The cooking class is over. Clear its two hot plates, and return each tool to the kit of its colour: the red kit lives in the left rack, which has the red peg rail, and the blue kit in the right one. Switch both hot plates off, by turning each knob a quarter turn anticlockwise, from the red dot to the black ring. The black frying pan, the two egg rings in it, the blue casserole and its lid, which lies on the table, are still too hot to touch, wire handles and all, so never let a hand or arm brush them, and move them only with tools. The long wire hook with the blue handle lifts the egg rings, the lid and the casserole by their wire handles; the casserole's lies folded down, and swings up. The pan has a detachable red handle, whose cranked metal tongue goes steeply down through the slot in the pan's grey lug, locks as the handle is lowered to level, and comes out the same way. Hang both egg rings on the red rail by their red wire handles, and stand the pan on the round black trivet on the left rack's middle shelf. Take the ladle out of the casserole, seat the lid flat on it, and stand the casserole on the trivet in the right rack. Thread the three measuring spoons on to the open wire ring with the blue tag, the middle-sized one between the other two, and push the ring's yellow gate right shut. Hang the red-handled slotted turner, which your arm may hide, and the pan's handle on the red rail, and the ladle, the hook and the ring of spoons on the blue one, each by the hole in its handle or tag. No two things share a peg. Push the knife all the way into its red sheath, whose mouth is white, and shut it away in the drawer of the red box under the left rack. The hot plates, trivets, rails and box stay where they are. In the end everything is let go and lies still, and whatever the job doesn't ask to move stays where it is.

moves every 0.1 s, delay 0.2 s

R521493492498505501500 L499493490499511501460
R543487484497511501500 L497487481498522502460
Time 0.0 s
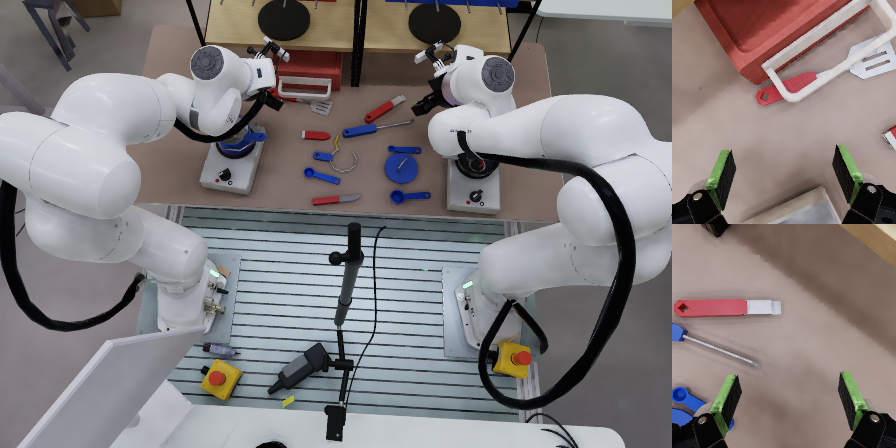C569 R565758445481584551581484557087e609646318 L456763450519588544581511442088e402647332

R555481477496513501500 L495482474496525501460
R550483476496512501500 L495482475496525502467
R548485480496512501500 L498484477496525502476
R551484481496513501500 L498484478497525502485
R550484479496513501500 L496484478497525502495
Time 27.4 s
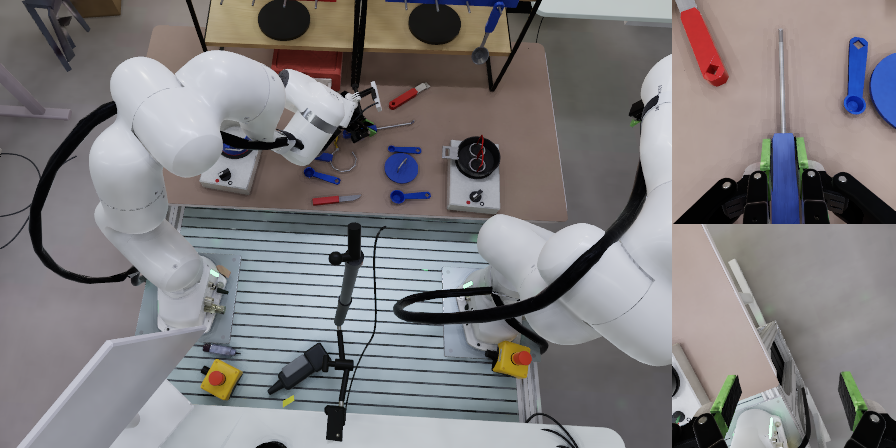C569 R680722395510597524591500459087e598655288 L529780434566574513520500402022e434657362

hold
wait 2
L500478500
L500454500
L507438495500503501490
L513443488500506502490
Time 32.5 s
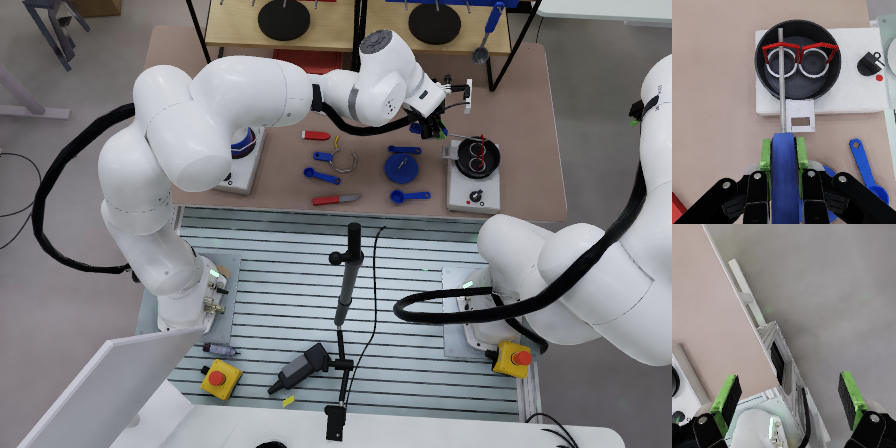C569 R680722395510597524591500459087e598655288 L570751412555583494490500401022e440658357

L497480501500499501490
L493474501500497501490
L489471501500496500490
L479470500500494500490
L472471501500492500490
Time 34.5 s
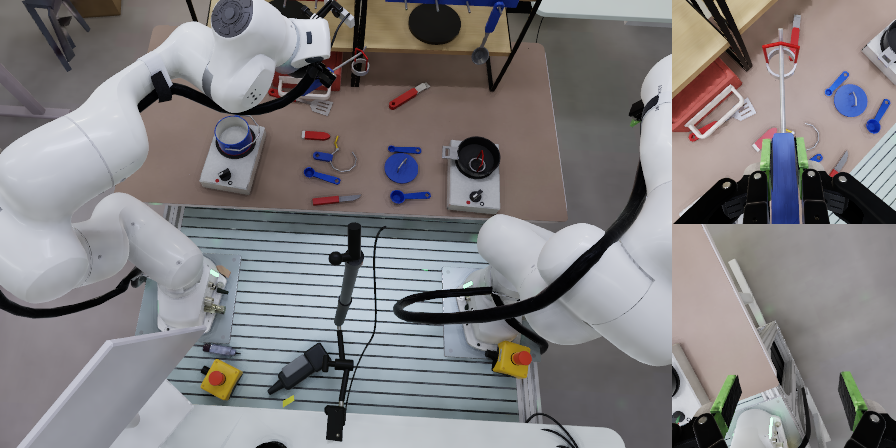C569 R680722395510597524591500459087e598655288 L493703422536584541576499435022e391653307

L452482503500478501490
L454483504500479501490
L456482504500479500490
L463484503500482500490
L468487501500485500490
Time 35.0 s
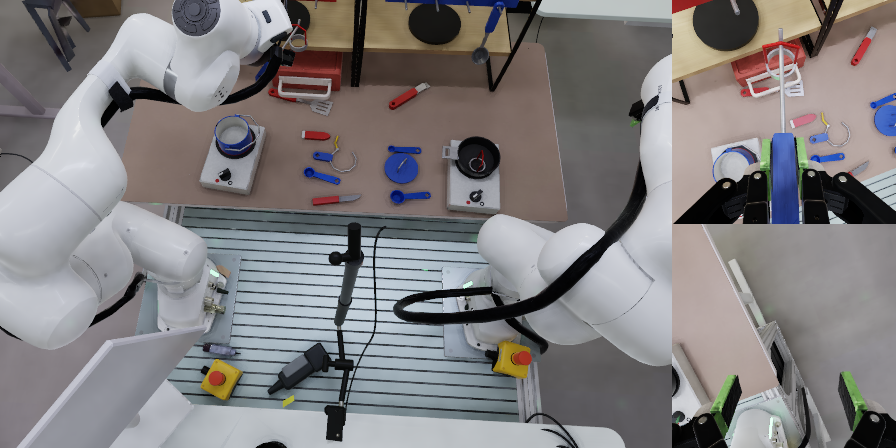C569 R680722395510597524591500459087e598655288 L467694425516584552596500471022e392659293

L477490502500489500490
L483492502500492500490
L492495500500495500490
L495497500
hold
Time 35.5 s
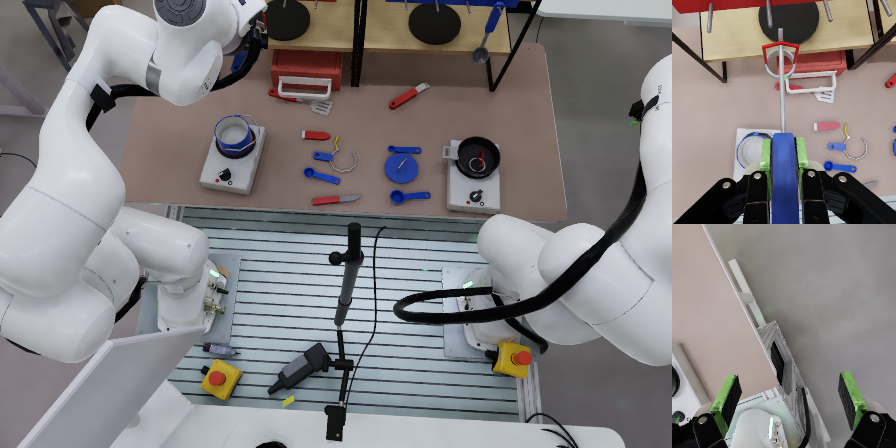C569 R680722395510597524591500459087e598655288 L455690426505584554600500491022e396662288

hold
hold
hold
hold
hold
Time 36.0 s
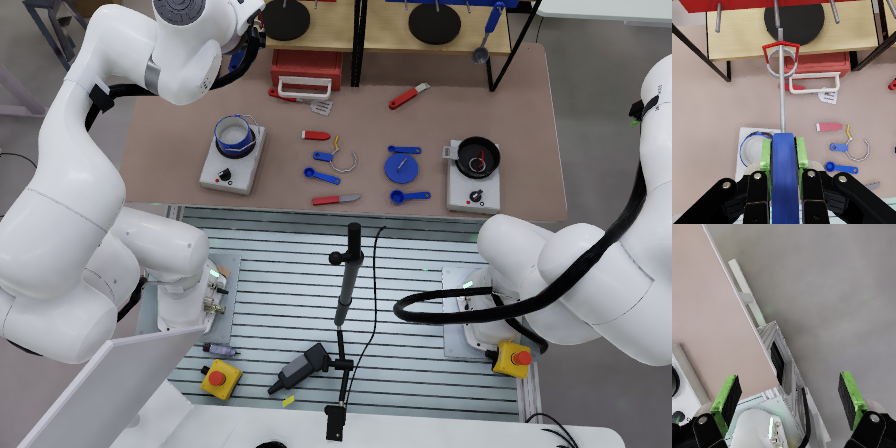C569 R680722395510597524591500459087e598655288 L454689426504584555600501491022e397662288

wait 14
L500500506
L499499513
L499499518500501501490
L498499518
L498498515
L497498515500501501490
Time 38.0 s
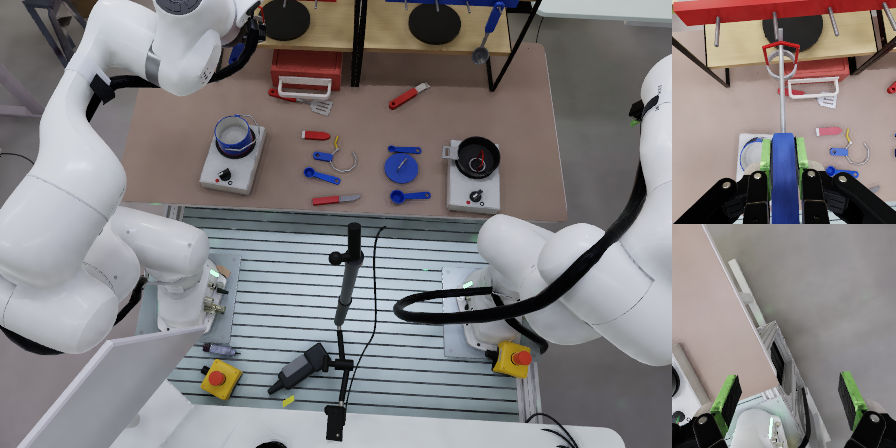C569 R680722395510597524591500459087e598655288 L455689432505584554599500489022e398659292

L498500515
L500501515500501501490
L502505509
L503508504
L502511501
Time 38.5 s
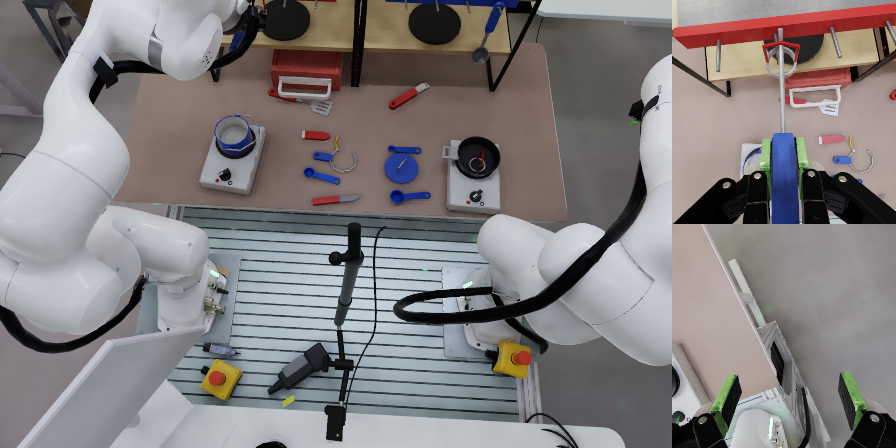C569 R680722395510597524591500459087e598655288 L455689438506584554599501487022e399656296

L501512501
L500512501
L500510500
L499508500
L499507500
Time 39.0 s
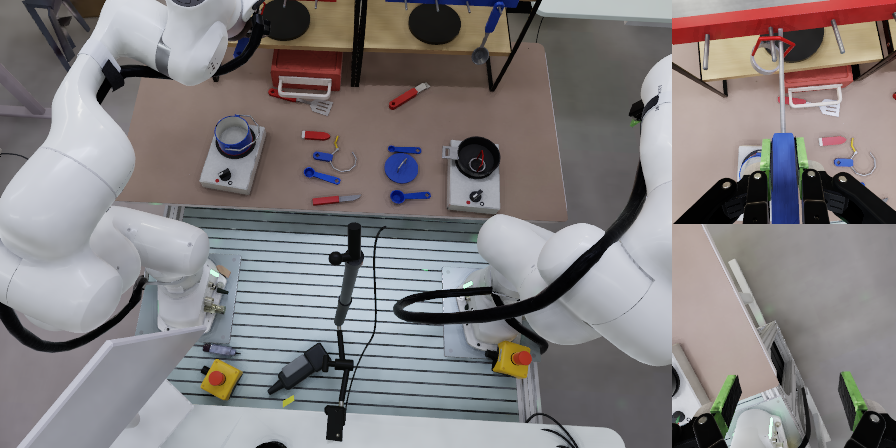C569 R680722395510597524591500459087e598655288 L456695438506584554599501487022e399656297

L499508500
L499508500
L499506500
L499503500
hold
